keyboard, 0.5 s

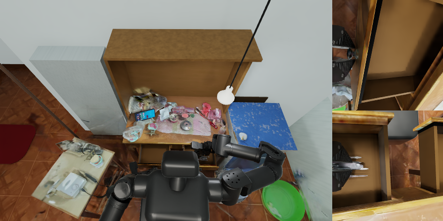R 199 1276 422, -32 95 4, 9 -1 100, 12. L -105 1302 321, 52 71 48, 82 -58 -3, 20. Camera 1230, -1 84 54, 100 2 0

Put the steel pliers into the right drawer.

R> f14 w1 z13 L> x14
